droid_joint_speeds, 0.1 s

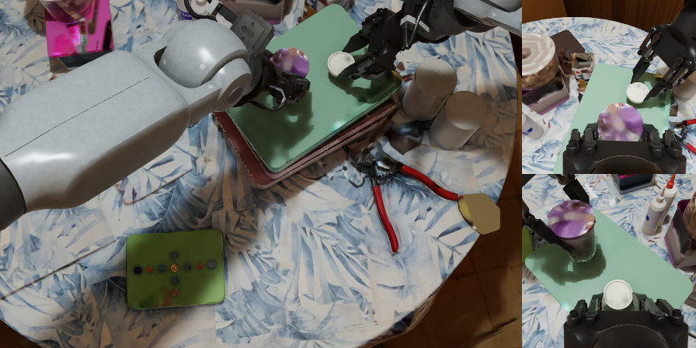R joints 58 33 -112 89 71 -25 -38, 552 -254 222, 24 41 -88, 87 -50 0, 43. L joints -47 -80 92 -83 -114 32 -4, 546 -159 269, 29 -50 -82, -87 -50 0, 58. Camera 153 25 1123, 29 -10 -95, -33 -94 0

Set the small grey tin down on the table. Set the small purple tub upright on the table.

[0.11, -0.14, -0.03, 0.30, -0.03, -0.12, 0.16, 0.68, -0.07, 0.20, 0.06, -0.17, 0.17, -0.03, 0.16, 0.53]
